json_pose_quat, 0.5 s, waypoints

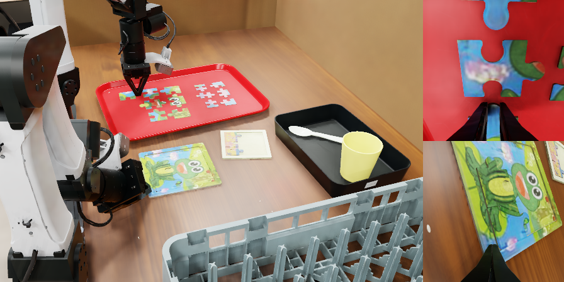R 155 0 18, 64 45 -62, 76 -31 57, 0. L 198 402 18, -1 0 -100, -1 -100 0, 12. Camera 101 -631 570, 23 78 -58, 96 -28 0
{"right": {"position": [0.155, 0.000, 0.018], "rotation": [0.043, 0.681, 0.588, 0.435], "gripper": 0.000}, "left": {"position": [0.198, 0.402, 0.018], "rotation": [0.000, 1.000, -0.005, -0.005], "gripper": 0.012}}

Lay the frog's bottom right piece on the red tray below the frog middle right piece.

{"right": {"position": [0.152, -0.003, 0.012], "rotation": [0.041, 0.682, 0.598, 0.419]}, "left": {"position": [0.204, 0.406, 0.038], "rotation": [-0.023, 0.999, -0.004, 0.029], "gripper": 0.024}}
